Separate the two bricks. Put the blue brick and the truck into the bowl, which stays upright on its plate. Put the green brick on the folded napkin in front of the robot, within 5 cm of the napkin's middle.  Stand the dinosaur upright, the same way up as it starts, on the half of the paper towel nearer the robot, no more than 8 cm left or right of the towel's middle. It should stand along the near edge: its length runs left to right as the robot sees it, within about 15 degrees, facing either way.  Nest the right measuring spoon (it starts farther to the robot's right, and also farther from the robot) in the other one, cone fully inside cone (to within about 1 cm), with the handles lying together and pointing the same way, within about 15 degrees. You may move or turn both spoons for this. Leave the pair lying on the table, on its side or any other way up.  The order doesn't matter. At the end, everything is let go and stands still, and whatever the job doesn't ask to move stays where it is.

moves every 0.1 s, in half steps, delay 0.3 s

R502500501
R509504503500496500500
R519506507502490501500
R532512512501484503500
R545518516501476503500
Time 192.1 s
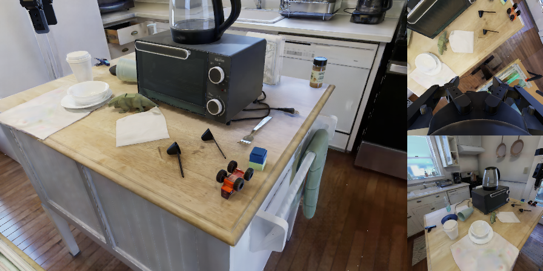C534 R424528387500600498529498404085

R558524521503468503500
R572530524503462503500
R586536527505456504500
R596544529505450504500
R607550528507446505500
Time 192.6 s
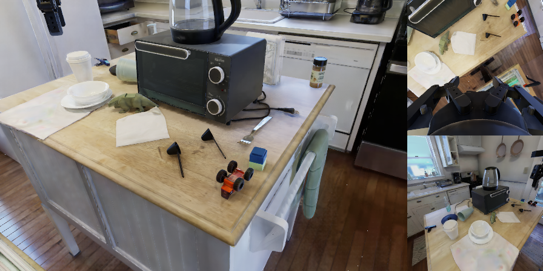C534 R429529388499600499538499407085

R616558527508440503500
R625564524508436503500
R631572520508432501500
R637578516508430501500
R639584510510428502500
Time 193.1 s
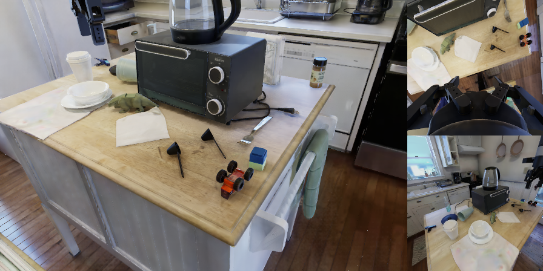C534 R443536393498600501561502421085

R640590506511428500500
R640596500511426500500
R638600495511426498500
R636604488511426498500
R632606482511428498500
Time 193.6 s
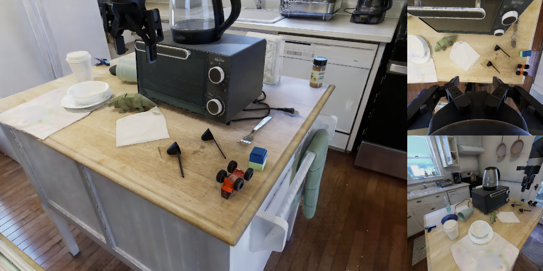C534 R464547395496600505585506448085

R625608478512430496500
R618608473510432495500
R611606470510436495500
R603602469510438495500
R593598468510442495500
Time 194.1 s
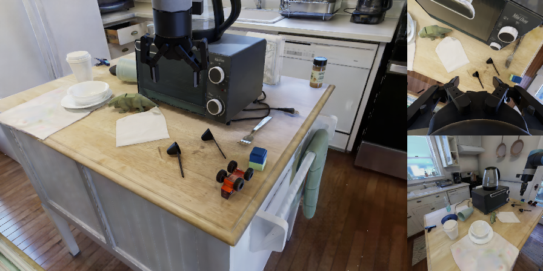C534 R484562394495599509598506483085

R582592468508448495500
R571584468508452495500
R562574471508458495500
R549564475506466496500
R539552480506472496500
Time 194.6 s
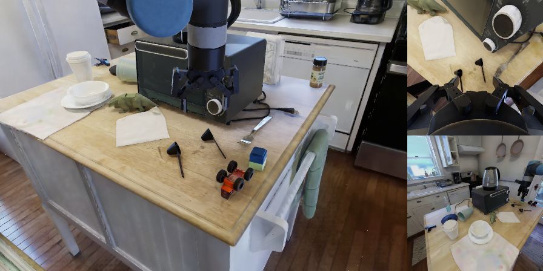C534 R499577389495599512599504515085

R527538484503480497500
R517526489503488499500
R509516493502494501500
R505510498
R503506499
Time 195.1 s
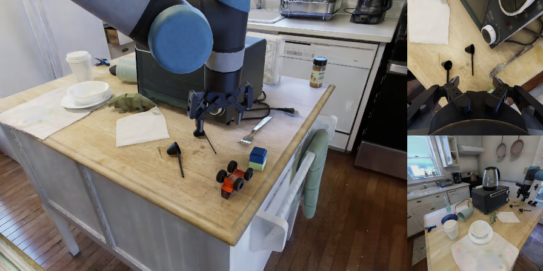C534 R506586386495599514595500532085

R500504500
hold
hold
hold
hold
